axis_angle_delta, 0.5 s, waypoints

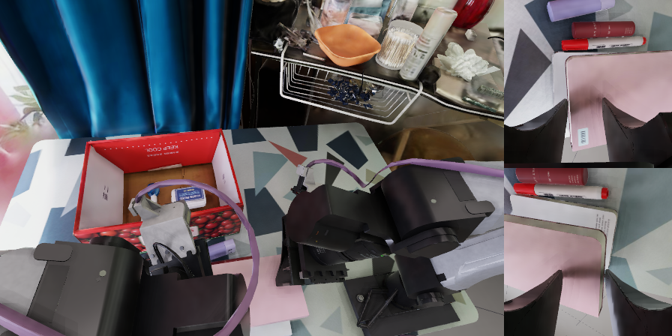R 39 -76 111, 25 33 -91, -1 -94 -34, 42. L 37 69 111, 51 -28 -82, -1 -95 32, 34. Camera -82 58 569, 60 -19 -78, -18 -98 10

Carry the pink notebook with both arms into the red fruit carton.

right position: 7.2 7.2 9.5; rotation: 0.95 -0.18 0.26 7.7; gripper: 3.8
left position: 6.6 1.9 9.3; rotation: -0.93 0.35 0.15 9.7; gripper: 3.2
